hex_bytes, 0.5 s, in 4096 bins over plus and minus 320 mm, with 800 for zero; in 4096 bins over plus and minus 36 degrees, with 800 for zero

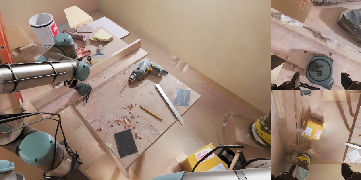R 259 440 93, 34 88 32, -69 1 73, 88. L -320 768 631, 0 100 -1, 36 1 93, 83. Camera 852, 0 79 61, 100 0 0

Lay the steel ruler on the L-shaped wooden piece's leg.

80080080080080080000058085E7BC7ED7FD2196EF
